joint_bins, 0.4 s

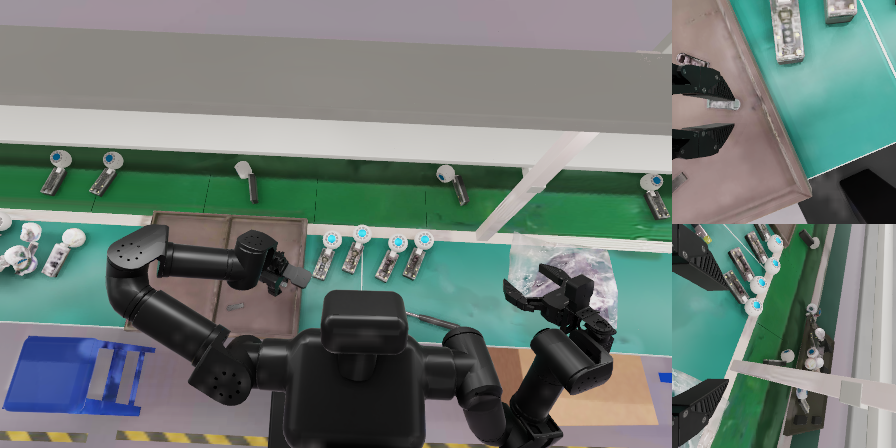R joints 26 -21 -75 -153 0 73 97, 265 -445 270, 73 34 -59, 40 -91 -2, 108. L joints -124 60 -146 -146 22 49 -45, 261 220 54, -1 -1 -100, -90 43 0, 31. Camera -33 44 1276, 39 0 -92, 3 -100 1

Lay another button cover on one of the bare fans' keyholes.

128 128 128 128 128 128 128 255 126 129 127 130 127 127 127 75
